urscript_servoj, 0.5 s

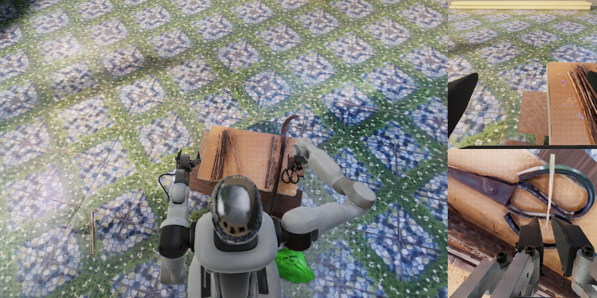R joints -16 29 -32 86 160 4 75, 445 -386 65, 0 0 -100, -95 -30 0, 15. L joints 76 -80 -31 -116 -5 23 6, 539 212 210, 96 -14 -25, -15 -99 -1, 98. Camera -176 27 1479, 49 0 -87, -5 -100 -2
servoj([-0.2724, 0.5092, -0.5639, 1.5014, 2.7951, 0.0742, 1.3097]) # right
rq_move(217) # right
servoj([1.3301, -1.4044, -0.5339, -2.0170, -0.0904, 0.3971, 0.1122]) # left
rq_move(0) # left

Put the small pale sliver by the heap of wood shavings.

servoj([-0.3287, 0.4977, -0.5089, 1.4805, 2.7873, 0.0590, 1.2981]) # right
